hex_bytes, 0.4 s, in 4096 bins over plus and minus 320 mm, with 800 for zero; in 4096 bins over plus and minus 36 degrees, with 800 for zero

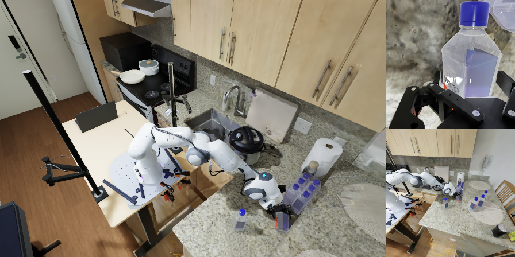R 534 1172 524, 43 87 -24, 83 -48 -27, 88. Camera 1353, 0 66 75, 100 0 0

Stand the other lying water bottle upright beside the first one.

7FF802802800800800000
